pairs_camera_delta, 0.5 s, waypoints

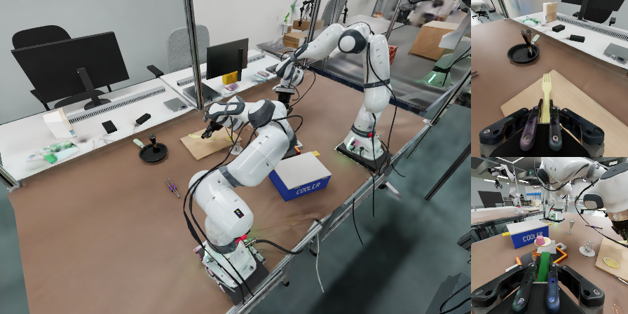R 277 -240 1416, -23 89 -39, -97 -17 17, 20. L -193 -130 1400, -65 47 60, 13 -71 69, 15. Camera 964, 0 -72 -70

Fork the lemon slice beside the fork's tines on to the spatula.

R: position x=-3 y=+14 z=-3 grip=-20 | L: position x=+152 y=-70 z=-94 rotation rx=+9.2 ry=+7.9 rz=-5.8 grip=-15
